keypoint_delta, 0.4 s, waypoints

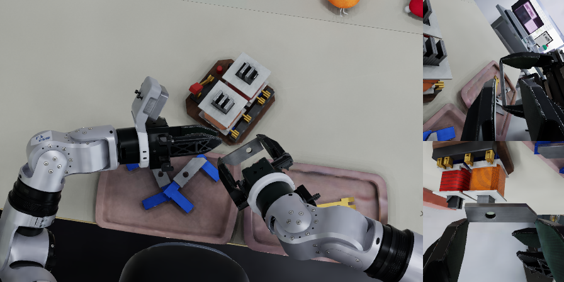R 43 789 185, -35 61 71, -86 10 -50, 60. L 1 773 201, 97 19 14, 24 -77 -59, 21. Camera 916, 0 97 25, 100 0 0

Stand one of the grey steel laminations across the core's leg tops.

R492497503456489487528483525 L500500500499503503501497497
